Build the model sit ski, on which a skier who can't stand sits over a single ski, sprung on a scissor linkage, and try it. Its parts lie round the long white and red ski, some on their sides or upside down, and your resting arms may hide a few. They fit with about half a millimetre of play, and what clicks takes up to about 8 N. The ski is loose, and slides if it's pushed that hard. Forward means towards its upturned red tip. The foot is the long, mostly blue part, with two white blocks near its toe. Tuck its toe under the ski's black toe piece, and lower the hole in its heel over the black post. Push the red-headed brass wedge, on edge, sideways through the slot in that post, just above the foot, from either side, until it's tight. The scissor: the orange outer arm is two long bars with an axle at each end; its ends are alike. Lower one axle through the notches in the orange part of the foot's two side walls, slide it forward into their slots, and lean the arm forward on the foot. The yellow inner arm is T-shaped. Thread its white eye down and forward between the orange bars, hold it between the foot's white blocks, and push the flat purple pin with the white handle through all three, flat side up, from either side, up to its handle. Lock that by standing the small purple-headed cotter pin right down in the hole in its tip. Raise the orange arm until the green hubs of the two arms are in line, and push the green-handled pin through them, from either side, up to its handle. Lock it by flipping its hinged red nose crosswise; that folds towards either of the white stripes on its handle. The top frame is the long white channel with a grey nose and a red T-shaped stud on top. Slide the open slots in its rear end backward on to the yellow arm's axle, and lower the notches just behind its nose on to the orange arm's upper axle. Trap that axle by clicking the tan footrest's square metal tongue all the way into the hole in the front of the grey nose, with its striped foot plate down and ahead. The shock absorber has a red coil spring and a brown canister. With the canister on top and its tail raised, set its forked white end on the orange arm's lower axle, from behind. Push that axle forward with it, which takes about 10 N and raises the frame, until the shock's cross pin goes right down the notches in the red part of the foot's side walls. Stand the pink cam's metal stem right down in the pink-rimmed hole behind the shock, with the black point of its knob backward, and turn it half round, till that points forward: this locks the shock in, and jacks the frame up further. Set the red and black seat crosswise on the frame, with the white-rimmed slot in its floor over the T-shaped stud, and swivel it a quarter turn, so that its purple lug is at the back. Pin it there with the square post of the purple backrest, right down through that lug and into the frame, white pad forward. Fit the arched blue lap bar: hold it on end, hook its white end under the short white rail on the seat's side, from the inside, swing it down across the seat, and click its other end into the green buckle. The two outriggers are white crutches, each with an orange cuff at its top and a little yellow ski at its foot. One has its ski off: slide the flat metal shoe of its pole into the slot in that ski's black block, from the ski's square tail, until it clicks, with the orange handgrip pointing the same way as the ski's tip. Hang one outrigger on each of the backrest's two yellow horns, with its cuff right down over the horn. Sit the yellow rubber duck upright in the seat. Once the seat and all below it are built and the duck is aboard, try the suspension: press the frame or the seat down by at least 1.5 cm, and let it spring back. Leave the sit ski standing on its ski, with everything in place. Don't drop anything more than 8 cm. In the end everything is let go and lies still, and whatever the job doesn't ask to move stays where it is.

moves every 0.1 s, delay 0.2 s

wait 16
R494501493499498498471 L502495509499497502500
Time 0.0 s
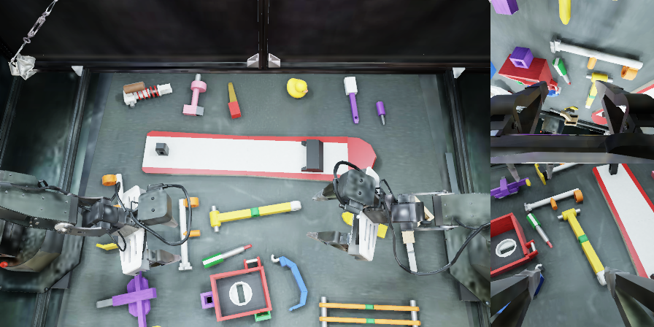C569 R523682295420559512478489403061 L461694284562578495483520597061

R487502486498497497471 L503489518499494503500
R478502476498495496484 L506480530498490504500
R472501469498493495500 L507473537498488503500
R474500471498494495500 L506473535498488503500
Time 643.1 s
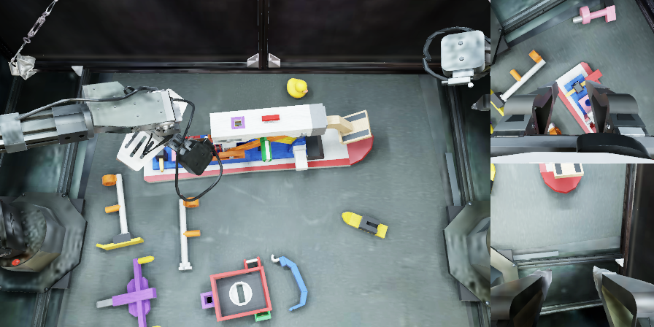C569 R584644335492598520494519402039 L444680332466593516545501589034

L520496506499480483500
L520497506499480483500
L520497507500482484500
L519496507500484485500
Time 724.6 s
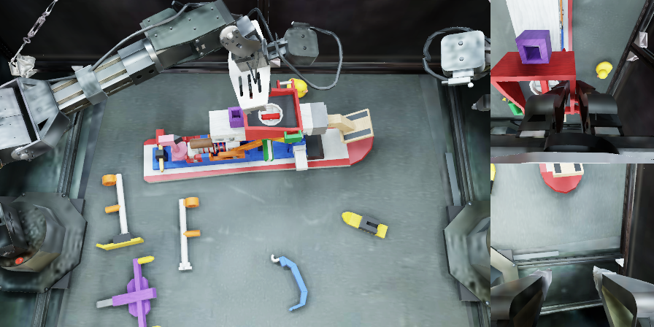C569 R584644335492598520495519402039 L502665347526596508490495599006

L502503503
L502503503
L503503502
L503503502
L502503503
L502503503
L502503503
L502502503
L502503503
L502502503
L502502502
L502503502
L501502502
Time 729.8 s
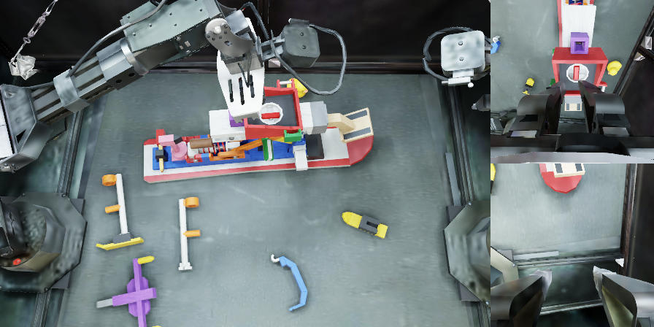C569 R584644335492598520495519402039 L498649332523597504488499599016

L500506467499500501523
L496510466498499502523
L496513461498499503513
L498510468
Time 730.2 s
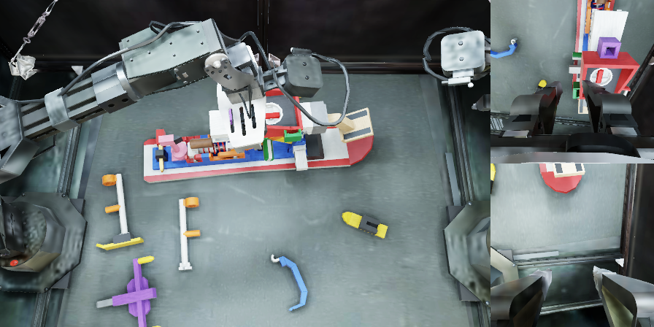C569 R584644335492598520495519402039 L497651320521598502487501599037

L495512469499500502500
L491515468
L490517463499499502500
L494512471
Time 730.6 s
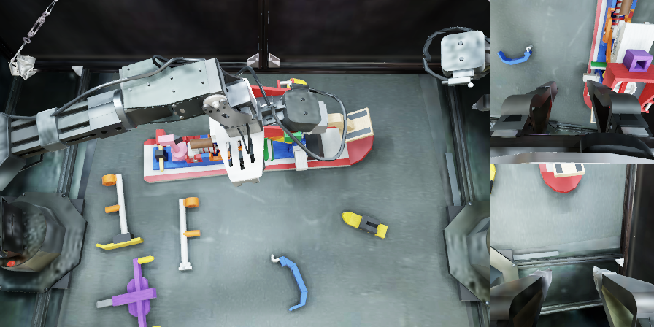C569 R584644335492598520495519402039 L495656309518598500485502599038

L492513472499500502500
L488516471499499503500
L485518466499499503500
L489515472
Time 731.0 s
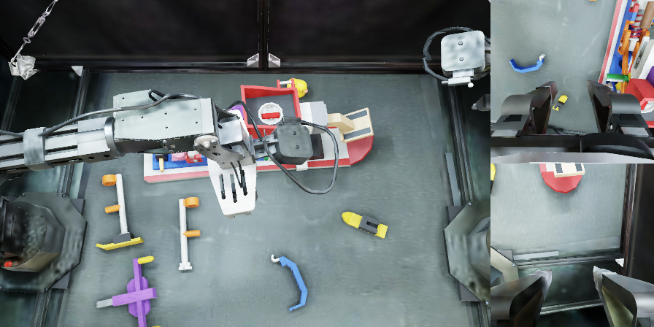C569 R584644335492598520495519402039 L492660299516599499484504599038

L487516473500501502500
L483518473500499503500
L479520469500499503500
L484516474
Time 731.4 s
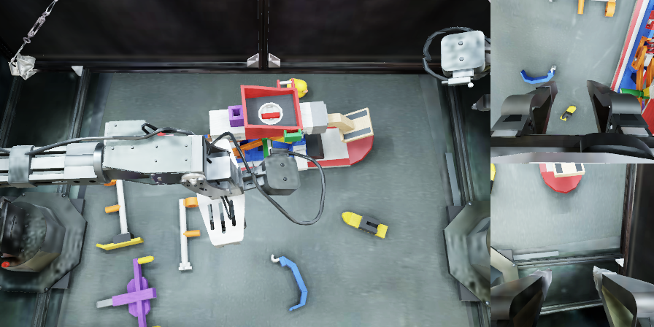C569 R584644335492598520495519402039 L486665289514599498483504598038

L483516477500501503500
L479519477500500503500
L475522474501499503500
L481517478
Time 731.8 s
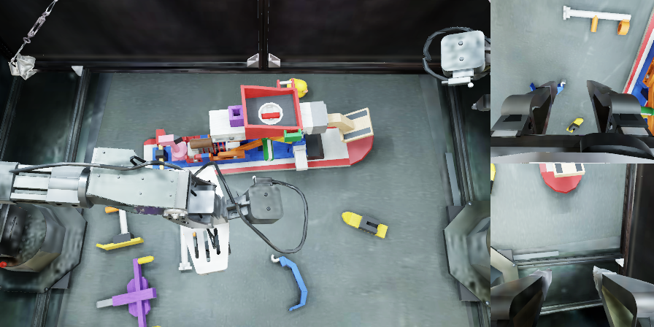C569 R584644335492598520495519402039 L480670281511599498482504598038

L479517480501501503500
L475520481501500504500
L471523479501500504500
L478518483
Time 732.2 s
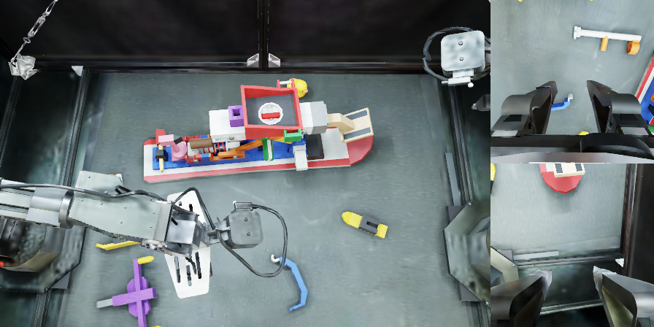C569 R584644335492598520495519402039 L472675274509600498481503598038

L476519485501500503500
L472521486501500503500
L467524483501500504500
L476518486501501503500
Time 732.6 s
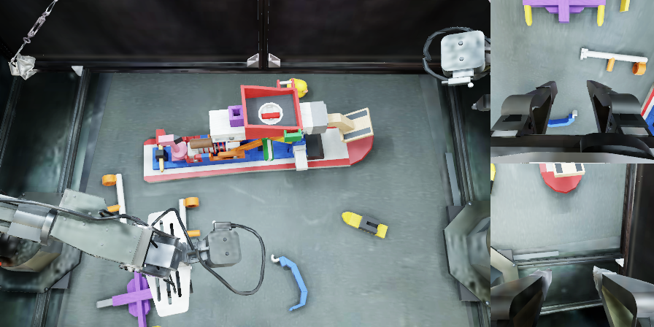C569 R584644335492598520495519402039 L463681268507600498480503598038

L475520489502500503500
L474523492502499503500
L473523491502500503500
L479518493502501503500
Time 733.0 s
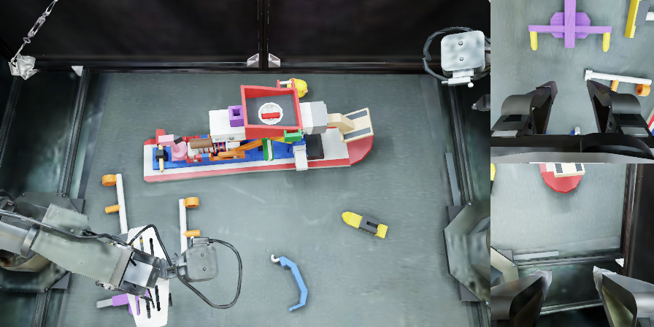C569 R584644335492598520495519402039 L454687264505600499479502598038

L486518495
L490519498
L492520500
L493518500
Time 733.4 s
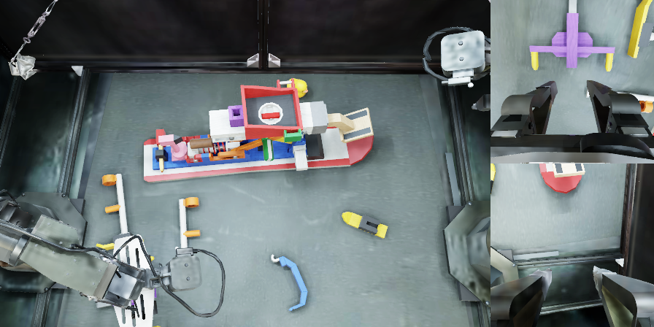C569 R584644335492598520495519402039 L449691262504600499479501598038

L495515500502501503500
L495516500502501503500
L496517501502500503500
L496517501502500503500
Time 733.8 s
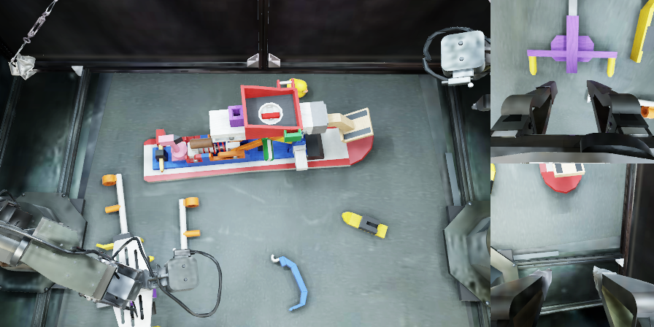C569 R584644335492598520495519402039 L448694262505600499479502598038

L496517501502501503500
L496514501502501503500
L496511500501501503500
L496509500502501503500
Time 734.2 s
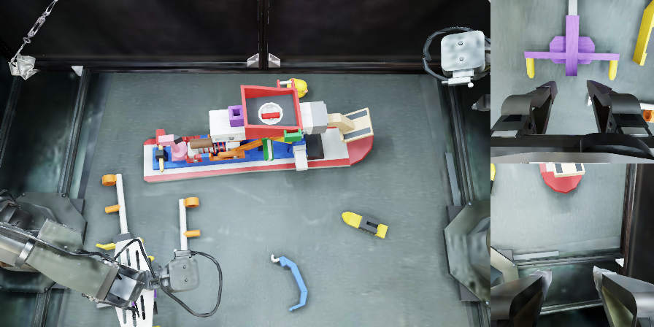C569 R584644335492598520495519402039 L448697262505600499479502598038

L496509501502501503500
L497509501502501503500
L496509501502501504500
L496509501502501503500
L496508501501500503500
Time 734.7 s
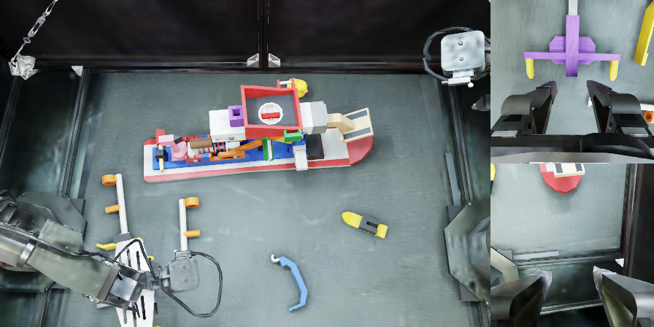C569 R584644335492598520495519402039 L448697261505600499479502598038

L496508501501501503500
L496508501502501503500
L496508501502501503500
L497507501502501503500
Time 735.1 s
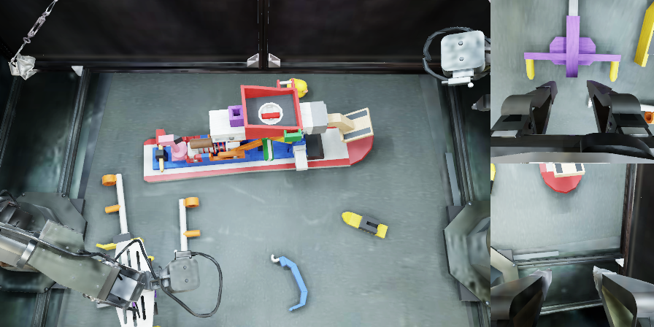C569 R584644335492598520495519402039 L448697262504600500479501598038

L496507501502501503500
L496508501502501503500
L496517501502501503500
L496525501501500503500
L494528501502501503500
L494526501502501503500
L495520502502501503500
L494518501502501503500
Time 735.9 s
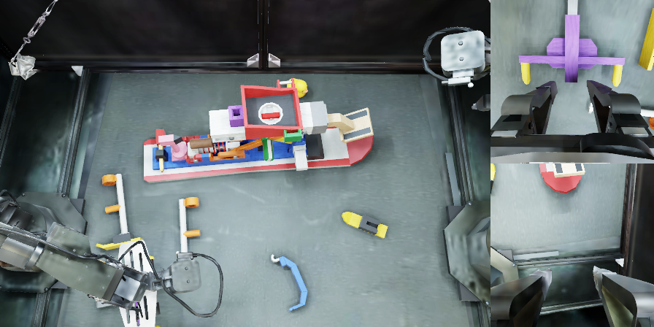C569 R584644335492598520495519402039 L448703262505600499479502598038

L494517502502500503500
L495517501501500503500
L495516501501501503500
L494517501502501504500
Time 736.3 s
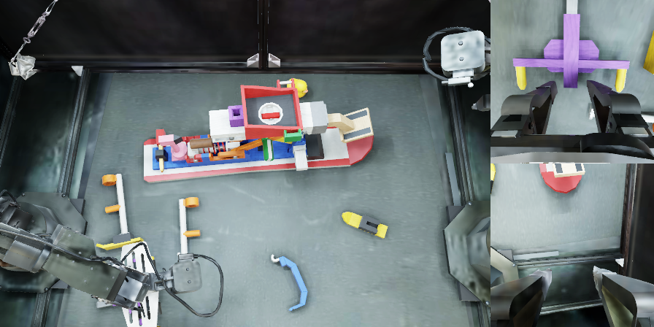C569 R584644335492598520495519402039 L448706262505600499479502598038

L494517501502501504500
L495514501502501503500
L494511501502501503500
L494510502502501503500
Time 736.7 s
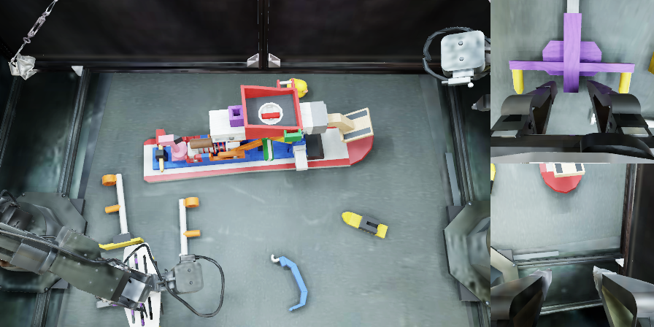C569 R584644335492598520495519402039 L448709261505600499479502598038

L494509502502501503500
L494508501502501503500
L494509501501501504500
L494509501501501504500
L494508501502501503500
L495508502502501503500
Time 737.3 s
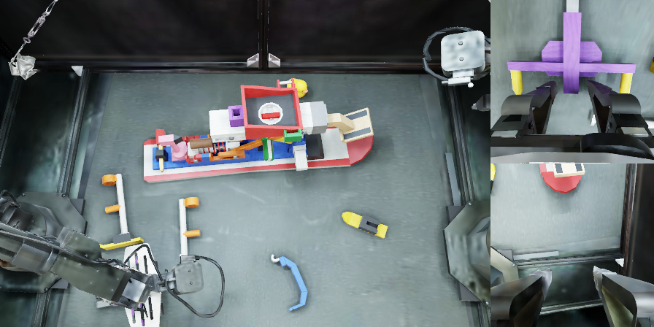C569 R584644335492598520495519402039 L448709261505600499479502598038

L495508502502501503500
L494508502502501503500
L494508501502501503500
L494508501501500503500
L494508502501500503500
L493508502501500503500
L493508502502501503500
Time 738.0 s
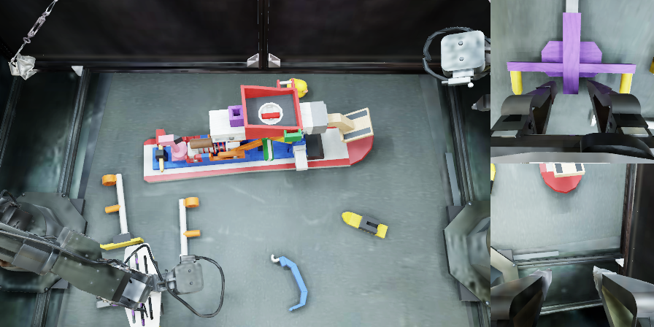C569 R584644335492598520495519402039 L448709261505600499479502598038

L493508502502501503500
L494508501502501503500
L494507501501501503500
L494507501501501503500
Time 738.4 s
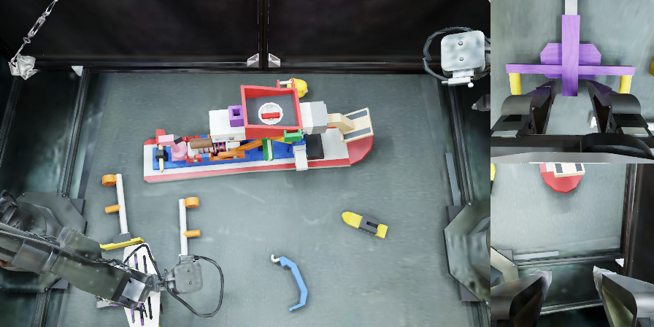C569 R584644335492598520495519402039 L447710262504600500479501598038

L495507501501500503500
L494507501501501503500
L494507502502501503500
L495507501502501503500
L495507501502501502500
L495507502501500503500
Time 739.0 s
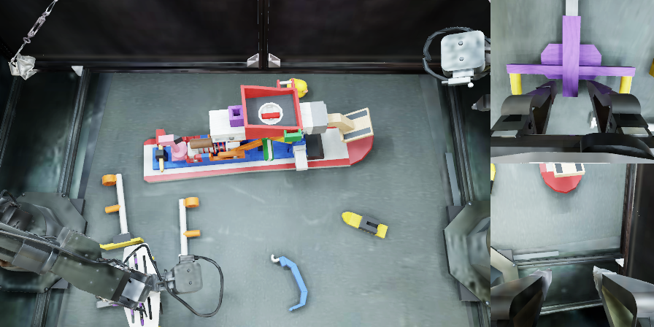C569 R584644335492598520495519402039 L447710262504600499479501598038

L495507501501501503500
L495507501502501503500
L495507502502501503500
L495507501502501503500
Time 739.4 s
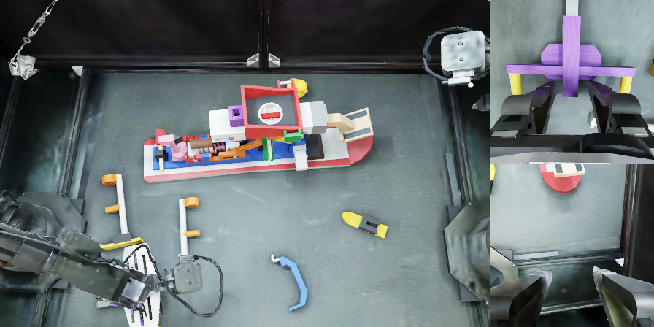C569 R584644335492598520495519402039 L447710261504600499479502598038

L495507502502501503461
L495507501501501503461
L495507501501501502476
L495507501501501503484
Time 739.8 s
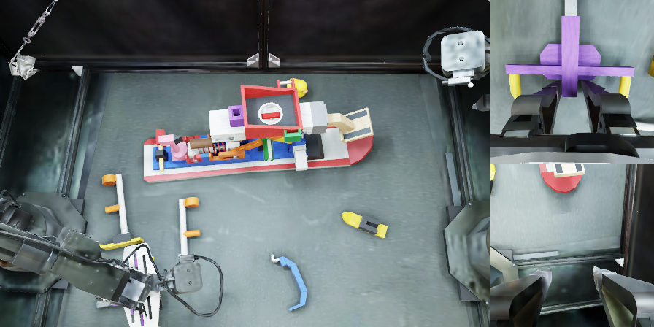C569 R584644335492598520495519402039 L447710262504600500479501598016

L496506501501501502484
L495507501502501503484
L495507501502501503490
L495507501501501503490
L495507501
L495507501501500503490
L495507501502501503490
L495507501502501503490
L495506501502501503490
L495507501
L495507501
L496507501
L496507501
L496507501
L496507501
L496506501
L496506501
L497497501
L497488500
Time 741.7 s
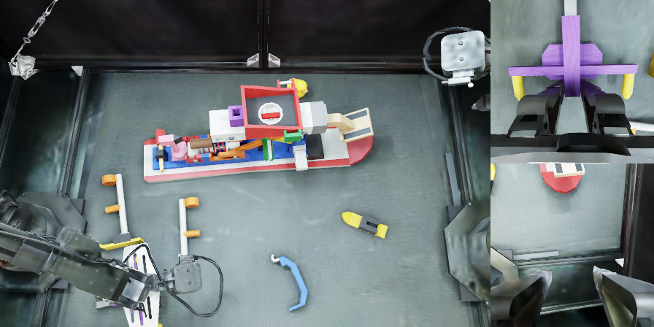C569 R584644335492598520495519402039 L447710262504600500479501598016

L500474498499501501490
L503465497497501500490
L509465493490504499490
L513469492484505498490
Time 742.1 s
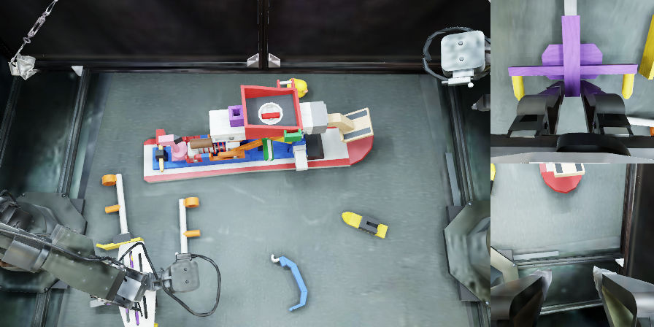C569 R584644335492598520495519402039 L445702261502600499480502598016

L520476493481504495490
L524479493480503492490
L528480495481503489490
L531479497483503487490
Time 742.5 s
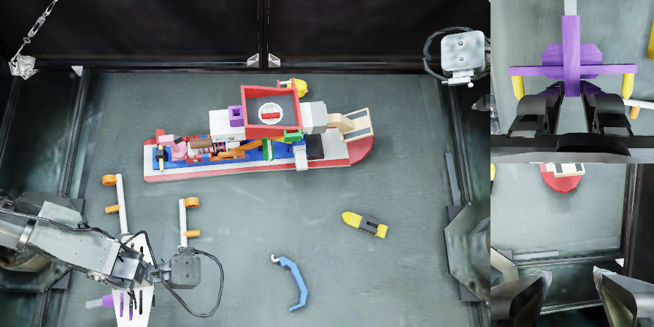C569 R584644335492598520495519402039 L450692259507597477489523597016

L534477501484502485490
L535476504486501483490
L537474508487499482490
L538473511489499481490
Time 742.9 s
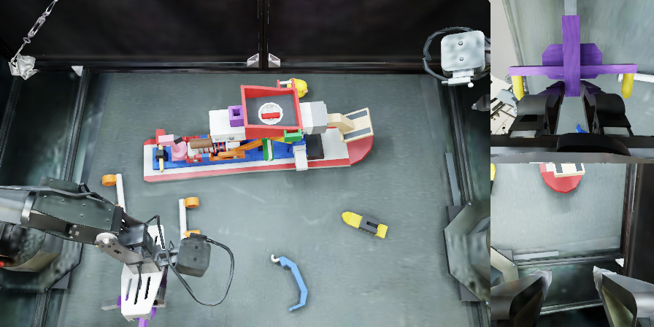C569 R584644335492598520495519402039 L460685258522588458500543590016

L538471516491498480490
L537470519493497479490
L536469524494496478490
L535468527496495478490
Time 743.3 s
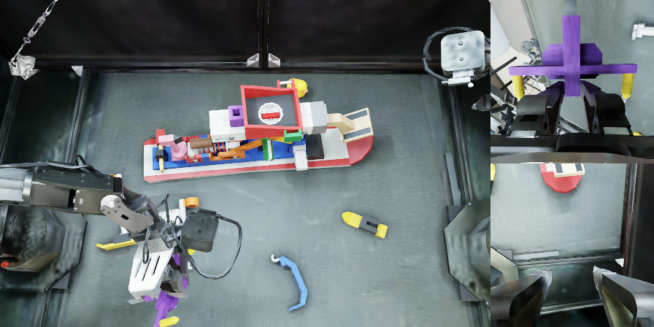C569 R584644335492598520495519402039 L471675262542575448512552585016

L533467532498494478490
L532467534499493478490
L530466537500492479490
L528466539501491479490
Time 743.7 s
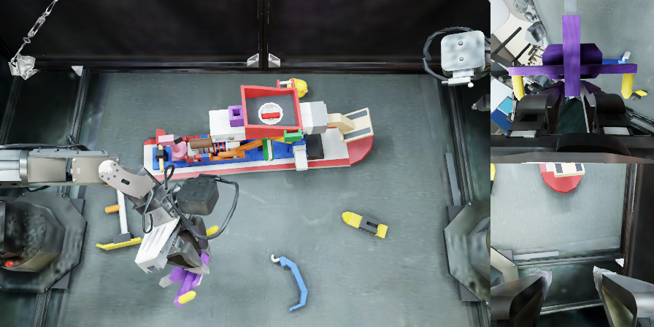C569 R584644335492598520495519402039 L482664272563559449522549584016

L524466542503490480490
L521466544504490480490
L518467547505489481490
L516467549506488482490
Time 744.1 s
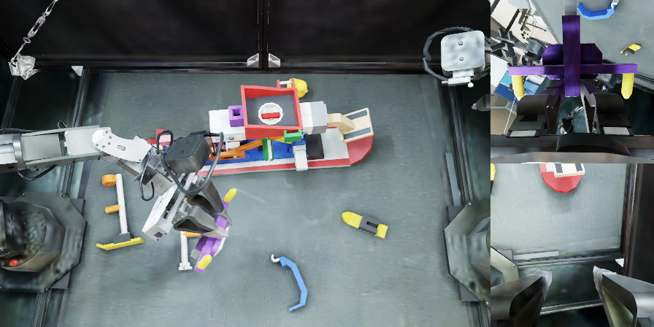C569 R584644335492598520495519402039 L489653285580542458525540588016

L513467551507487483490
L509467551508487483490
L506467552509487484490
L503467553509486485490
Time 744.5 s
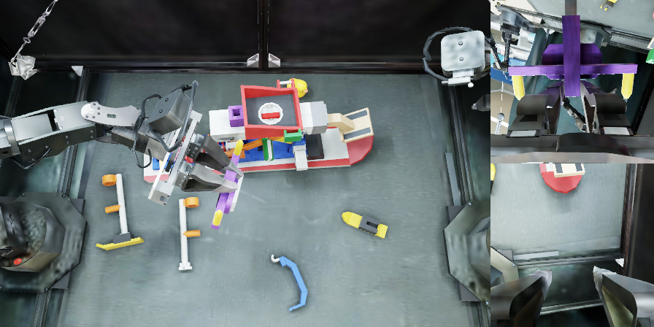C569 R584644335492598520495519402039 L493642302593527474519525595016

L500470549508486487490
L498474545507487489490
L498479537506490491490
L497481536506490491490
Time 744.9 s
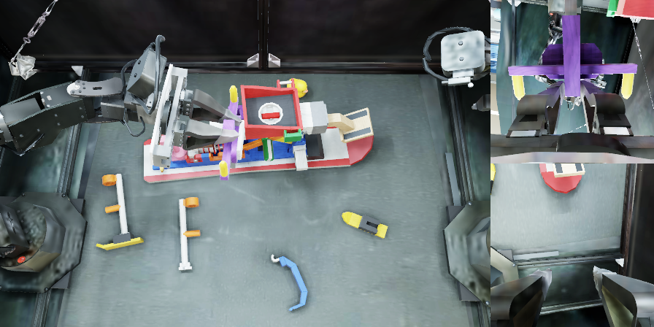C569 R584644335492598520495519402039 L493633318599513492507512599016

L496483534506490492490
L496485532505491494490
L499490521503494496490
L500495518503495496490
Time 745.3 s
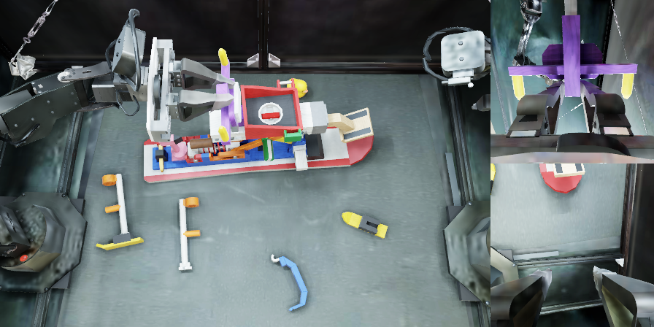C569 R584644335492598520495519402039 L491627329600504504496503600016

L502498517503496496490
L501503518502496497490
L503510513
L505513509
